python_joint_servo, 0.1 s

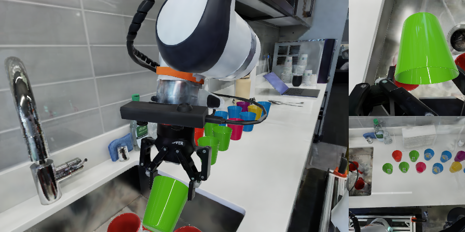R joints 16 -6 18 -157 38 150 72, 321 245 112, -9 27 -96, 95 31 0, 78. Camera 103 470 375, 63 -71 -31, -75 -66 -4
arm.servo_j([0.279, -0.109, 0.310, -2.738, 0.656, 2.620, 1.251])
arm.gripper.move(0.078)

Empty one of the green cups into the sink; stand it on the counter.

arm.servo_j([0.279, -0.107, 0.307, -2.736, 0.654, 2.613, 1.252])
arm.gripper.move(0.037)
